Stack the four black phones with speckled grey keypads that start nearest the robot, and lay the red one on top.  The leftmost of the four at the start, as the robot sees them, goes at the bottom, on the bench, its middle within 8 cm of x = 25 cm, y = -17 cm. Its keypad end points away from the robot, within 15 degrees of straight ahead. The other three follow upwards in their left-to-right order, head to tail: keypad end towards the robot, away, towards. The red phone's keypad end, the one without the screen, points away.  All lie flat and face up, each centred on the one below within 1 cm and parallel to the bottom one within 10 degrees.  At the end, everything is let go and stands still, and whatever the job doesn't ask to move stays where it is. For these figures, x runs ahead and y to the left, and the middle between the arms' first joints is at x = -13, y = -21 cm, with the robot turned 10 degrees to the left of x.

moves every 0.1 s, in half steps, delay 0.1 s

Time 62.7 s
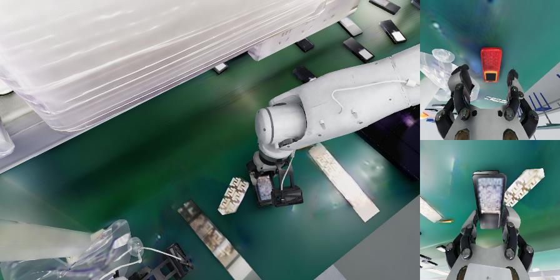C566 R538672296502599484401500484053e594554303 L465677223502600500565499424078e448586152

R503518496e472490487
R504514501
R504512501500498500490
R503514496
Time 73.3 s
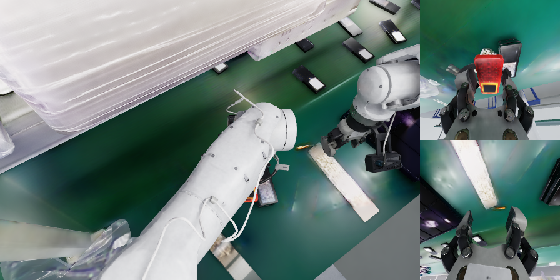C566 R591660313503599484402500481077e627533298 L526665297501600501600499507053e483580235

L552522504498484498490e540510516
L551524501498486498490e540508514
L534518502500490502490
L518510499
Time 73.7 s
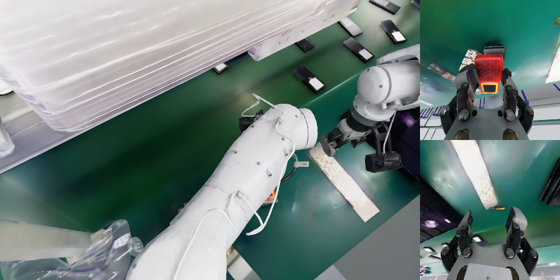C566 R591660313503599484402500481077e627533298 L536668298501600502598498517053e490582238

L509516498
L502522498
L505524497500498500490
L502520498
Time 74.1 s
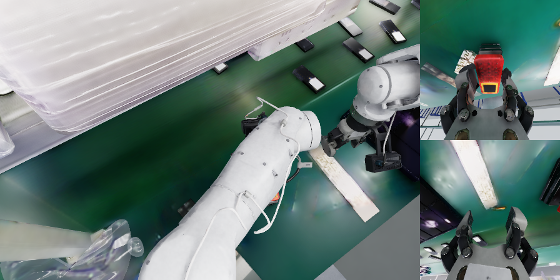C566 R591660313503599484402500481077e627533298 L539672298501600502598498519053e493584238

L502516498
L502514498
L502514498
L502514498
